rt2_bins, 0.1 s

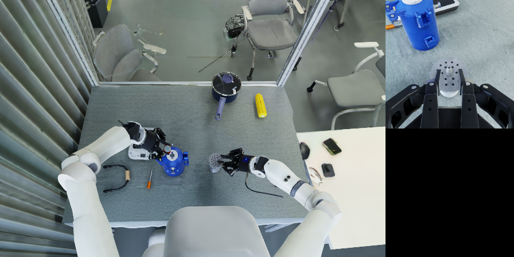R 459 -147 140, 40 69 -61, 87 -50 0, 29. L 486 102 211, 4 -55 -83, -98 15 -15, 38. Camera 45 15 1211, 48 -3 -88, -3 -100 1

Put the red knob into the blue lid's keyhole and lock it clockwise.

0 128 128 128 128 128 128 172 128 125 127 123 131 133 255
